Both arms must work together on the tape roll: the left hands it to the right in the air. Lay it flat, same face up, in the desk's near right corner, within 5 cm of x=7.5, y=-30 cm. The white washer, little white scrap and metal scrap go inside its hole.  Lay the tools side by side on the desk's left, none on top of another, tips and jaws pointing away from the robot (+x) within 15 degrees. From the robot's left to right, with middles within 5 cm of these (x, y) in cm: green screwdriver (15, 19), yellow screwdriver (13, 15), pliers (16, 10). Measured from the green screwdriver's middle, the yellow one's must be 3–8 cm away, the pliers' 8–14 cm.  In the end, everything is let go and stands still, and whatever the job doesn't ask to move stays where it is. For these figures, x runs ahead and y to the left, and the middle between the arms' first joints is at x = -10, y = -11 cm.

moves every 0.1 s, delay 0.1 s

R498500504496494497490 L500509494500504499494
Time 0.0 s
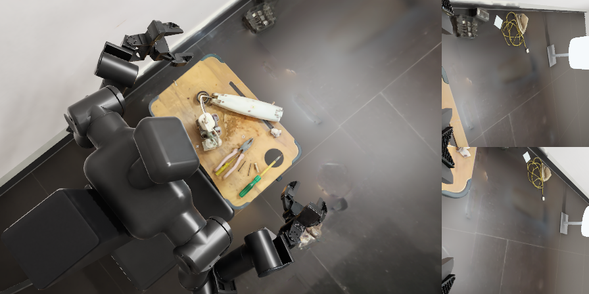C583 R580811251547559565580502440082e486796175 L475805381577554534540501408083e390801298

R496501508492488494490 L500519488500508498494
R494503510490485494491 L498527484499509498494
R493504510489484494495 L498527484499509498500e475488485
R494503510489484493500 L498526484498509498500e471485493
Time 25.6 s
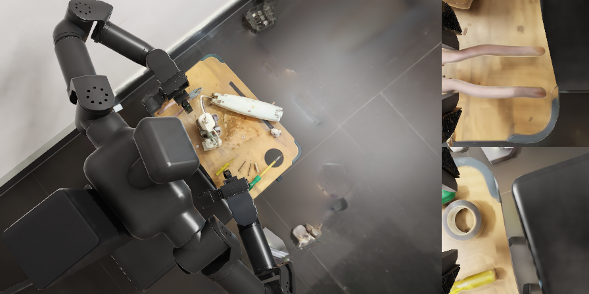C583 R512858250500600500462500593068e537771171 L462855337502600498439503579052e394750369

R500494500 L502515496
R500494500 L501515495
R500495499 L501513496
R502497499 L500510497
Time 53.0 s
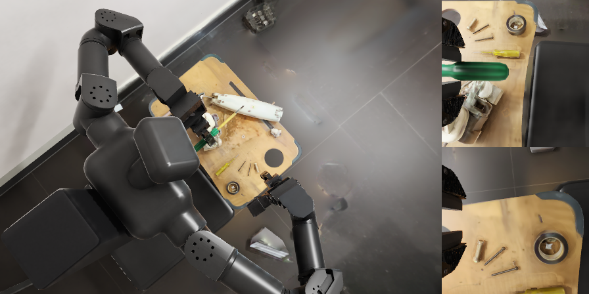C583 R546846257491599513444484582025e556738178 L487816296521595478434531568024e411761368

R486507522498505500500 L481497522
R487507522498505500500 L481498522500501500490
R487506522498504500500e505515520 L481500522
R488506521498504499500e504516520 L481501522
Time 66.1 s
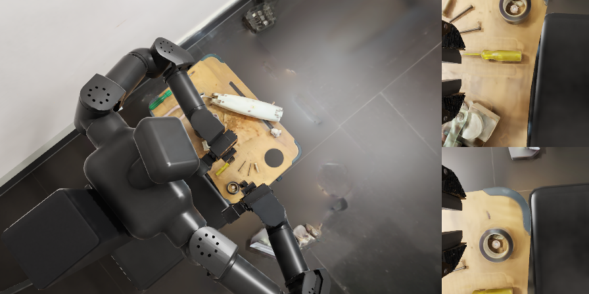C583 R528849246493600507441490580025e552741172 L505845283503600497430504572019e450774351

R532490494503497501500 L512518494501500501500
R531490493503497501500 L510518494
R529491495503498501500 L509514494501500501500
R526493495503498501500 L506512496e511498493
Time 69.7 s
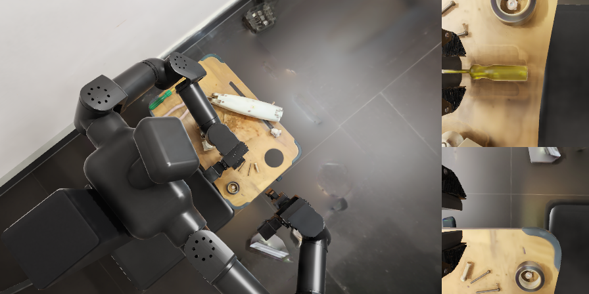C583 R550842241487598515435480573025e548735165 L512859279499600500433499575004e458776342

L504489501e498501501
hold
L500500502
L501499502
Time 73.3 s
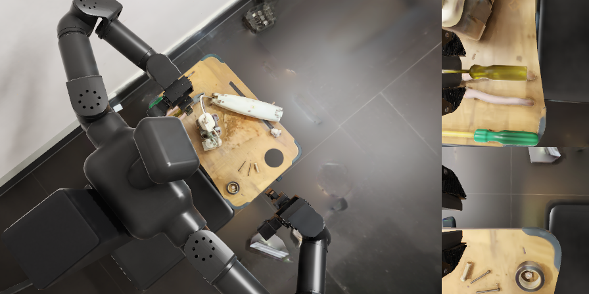C583 R550842241487598515435480573025e548735165 L466841329500600500433500575004e400744372

L496512526
L496512525
L496513525
L496513525
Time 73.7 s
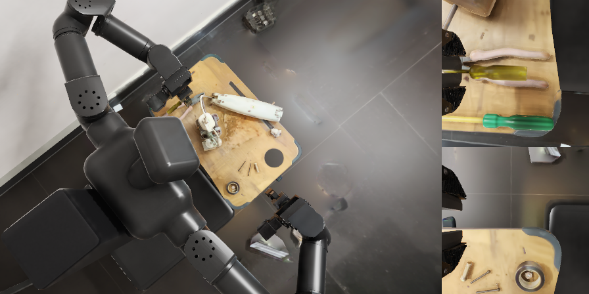C583 R550842241487598515435480573025e548735165 L464846340500600500433500575004e396743371

L496513526
L497516523
L497518519
L498513509
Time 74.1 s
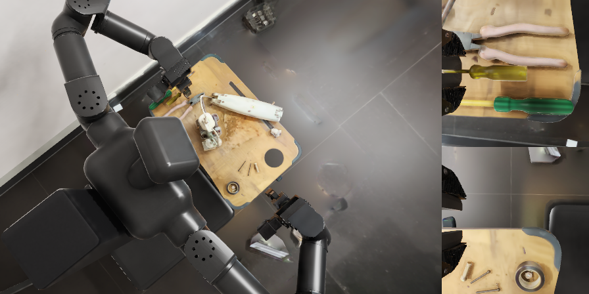C583 R550842241487598515435480573025e548735165 L463852350501600500433500574004e396743371

L498513502
L500515499e503510499
L499515499e503510499
L500512499
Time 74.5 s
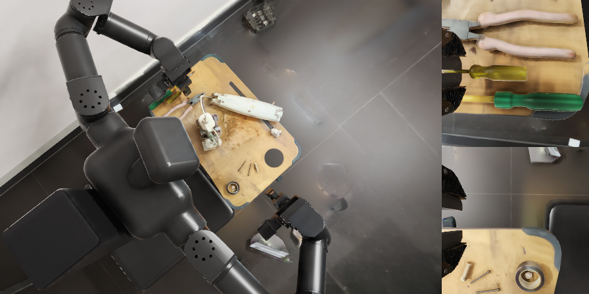C583 R550842241487598515435480573025e548735165 L462858352500600501433500574004e397745371

L501508499
L500506499
L500506498
L500507498
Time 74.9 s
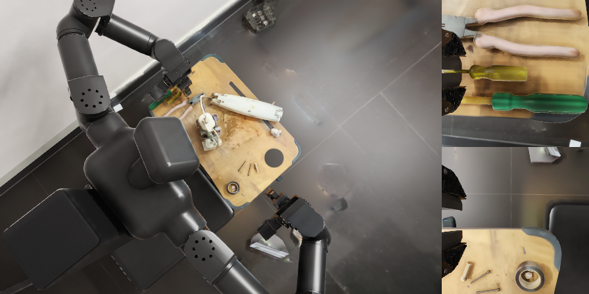C583 R550842241487598515435480573025e548735165 L462860352500600500433500574004e398747371

L500507498
L500507498
L500506498
L500503498500500500514
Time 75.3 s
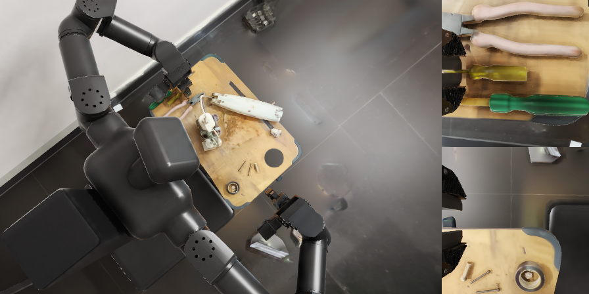C583 R550842241487598515435480573025e548735165 L462863352500600500433500574004e399747371

L500502499500500500509
L500501499500500500507
L500501498
L500501498
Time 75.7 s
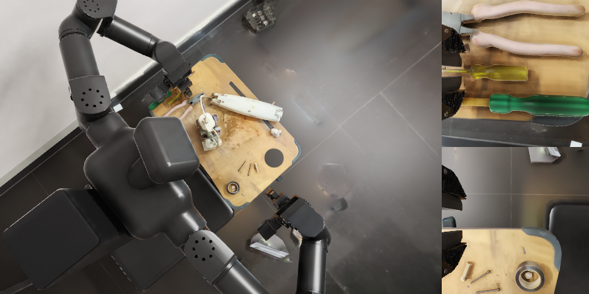C583 R550842241487598515435480573025e548735165 L463863352500600501433500574012e399748371

L500501498
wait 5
L500479500
L500457500
L503445502500499499538
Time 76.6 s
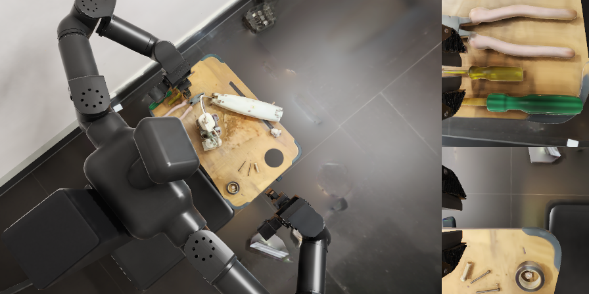C583 R550842241487598515435480573025e548735165 L462859351499600500433499574012e398746371

L504445503500499499538
L504467503500500499530
L504488503501500498513
L500498501
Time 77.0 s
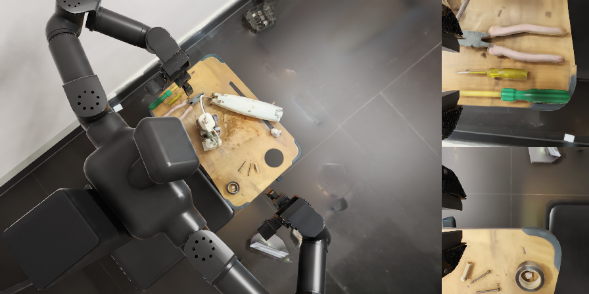C583 R550842241487598515435480573025e548735165 L462842351500600500433500574048e392740370

hold
hold
hold
hold
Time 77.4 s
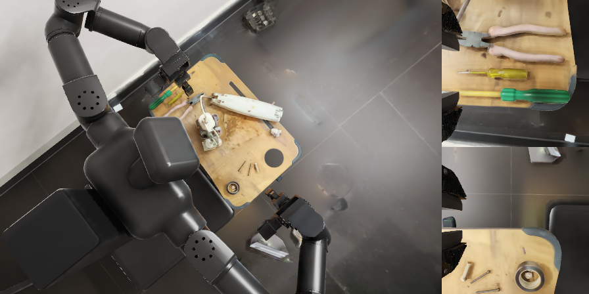C583 R550842241487598515435480573025e548735165 L462842351500600500433500574050e391740370

hold
hold
hold
hold
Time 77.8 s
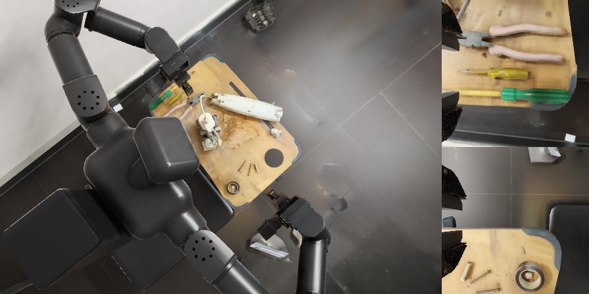C583 R550842241487598515435480573025e548735165 L462842352500600500433500574050e391740370

hold
hold
hold
hold
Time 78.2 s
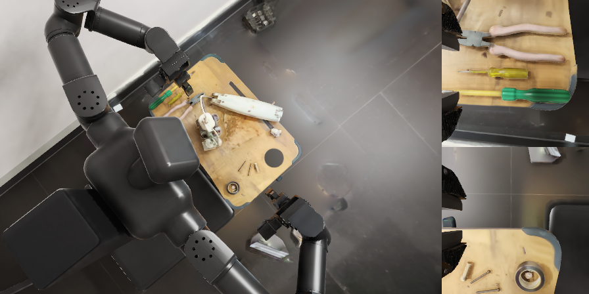C583 R550842241487598515435480573025e548735165 L462842352500600501433500574050e391740370

hold
hold
hold
hold
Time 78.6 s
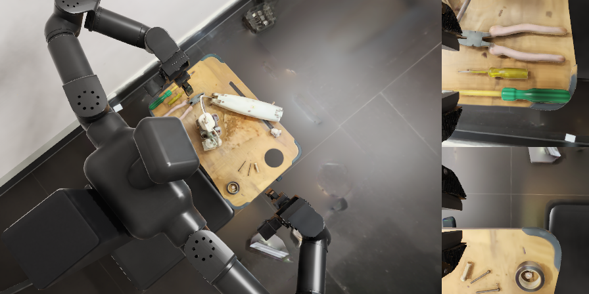C583 R550842241487598515435480573025e548735165 L462842352500600501433500574050e391740370

done
